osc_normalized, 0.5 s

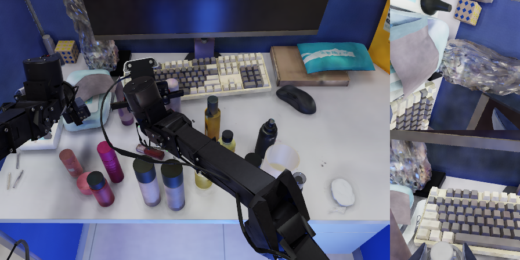R 565 152 145, 91 26 -32, 28 -96 1, 32. L 553 333 161, 85 18 -49, 42 31 85, 87. Camera 5 -2 710, 60 3 -80, 4 -100 -1

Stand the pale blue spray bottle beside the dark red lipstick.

[-0.014, -0.003, 0.016, 0.000, 0.000, 0.000, 1.00, 0.000, 0.000, 0.000, 0.000, 0.000, 0.000, -1.00]
